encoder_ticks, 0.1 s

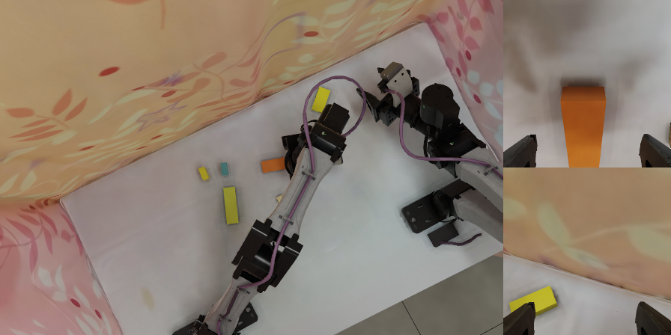R joints 1 62 20 13 -14 -7, 325 -264 144, 85 25 -47, 28 -96 0, 60. L joints -57 139 116 -76 -9 49, 256 -38 45, 5 21 -98, -96 29 1, 60. Camera 221 89 1227, 6 -3 -100, -47 -88 0
2061,2750,2275,2196,1894,1966,60,1397,3624,3371,1179,1946,2609,60

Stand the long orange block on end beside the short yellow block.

2061,2750,2275,2196,1894,1966,60,1402,3630,3336,1230,1946,2626,60
